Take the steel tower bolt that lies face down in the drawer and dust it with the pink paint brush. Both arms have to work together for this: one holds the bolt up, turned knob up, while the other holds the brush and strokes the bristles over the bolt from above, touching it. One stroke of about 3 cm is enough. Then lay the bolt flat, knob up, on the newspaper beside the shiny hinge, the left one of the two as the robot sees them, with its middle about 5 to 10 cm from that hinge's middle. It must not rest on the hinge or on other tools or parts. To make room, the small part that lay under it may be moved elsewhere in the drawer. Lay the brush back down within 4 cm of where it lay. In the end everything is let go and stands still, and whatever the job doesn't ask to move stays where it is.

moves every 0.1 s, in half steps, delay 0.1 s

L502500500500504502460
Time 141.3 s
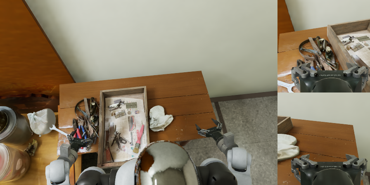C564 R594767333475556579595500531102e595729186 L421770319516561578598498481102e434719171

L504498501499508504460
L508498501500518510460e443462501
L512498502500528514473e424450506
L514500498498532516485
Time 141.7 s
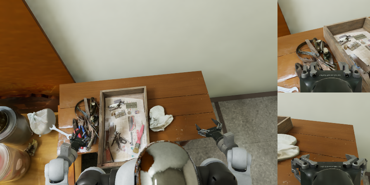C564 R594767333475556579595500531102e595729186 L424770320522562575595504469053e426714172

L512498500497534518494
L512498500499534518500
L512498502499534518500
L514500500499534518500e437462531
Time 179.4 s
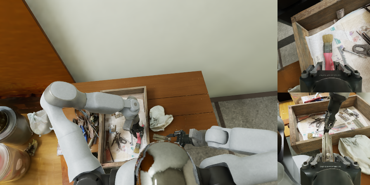C564 R537766304435574515523501597032e649648269 L502788308516594469406524523032e418659319

L483434503
L471436502
L476452500
R496500501 L467460501
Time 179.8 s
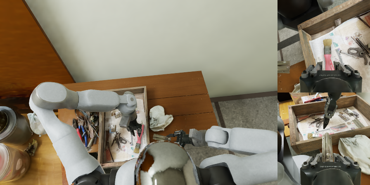C564 R537766304435574515523501597032e649649269 L498776309517594469406524524032e412651313

R491502505500498500490 L451458500
R489500506 L453460505500498500500
R475502520500492500490 L451466504501490504500
R459502530500488500490 L442468507505484509500
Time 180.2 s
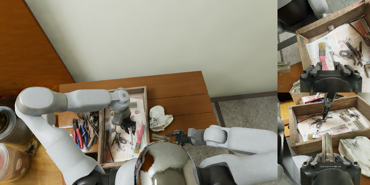C564 R535766304434574513521501598032e650653270 L490769310516594470405524522032e406646306

R469498528502494502490 L463482506503490505500
R464502525500490500490 L469492503503486505500
R450506533500486500490 L459496504507478509500
R454506535502486498490 L463494504507480509500
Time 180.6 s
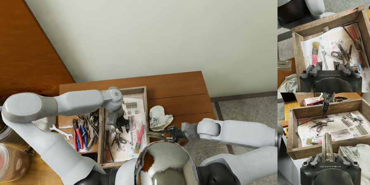C564 R527766310433574508514502599032e649659280 L481766312515596475402518512032e400643298

R454508533500486498490 L464494500505482509500
R445504538500484500490 L457496505506478511500
R454504535502486498490 L465496505505480509500e474504470
R454506537502488498490e452502563 L465496503505480507500e475508468
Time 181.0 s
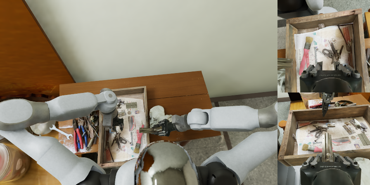C564 R515767317433574501503501600032e636655302 L471765313510598482401509496032e395641290

R445504538500486500490e445506566 L458494508507476509500
R452504537500488500490 L463496504507480509500
R451508539502488500490 L465496505507482509500
R445514540500488500490 L457496505506478511500
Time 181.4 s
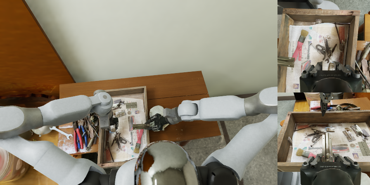C564 R506768323433574495494501600032e626655314 L464764315506599488402503481032e391641284

R456512536502490500490 L467496505505482507500
R458524534 L473496502503488505500
R454538533500496498490 L469496501503488505500
R463532527 L475498502503490505500
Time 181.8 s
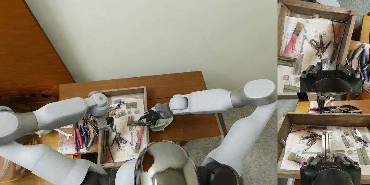C564 R498771329433574492489501599032e617657322 L457763316502600492404500472032e389641280

R465536527e465536529 L484498501
R463546527e463544531 L486498502
R466544523 L486498502
R472536522 L486498502
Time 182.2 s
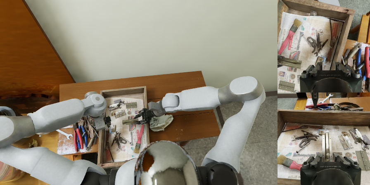C564 R490780334434574491488501599032e608664329 L453762317501600493405498469032e386642276

R477532519 L488498502
R481530515 L490500502
R484524512 L491500503
R488514510 L493500503
